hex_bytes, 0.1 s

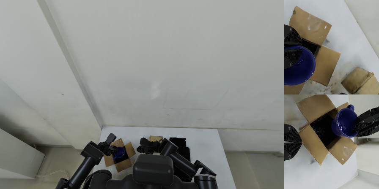R -30 1205 391, -65 74 15, 21 -1 98, 0. L -212 1193 393, 35 88 31, 75 -6 -66, 8. Camera 1388, 0 78 63, 100 0 0

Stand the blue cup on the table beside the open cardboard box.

800800800800800800FFF7C67647D17C28097F8FFF
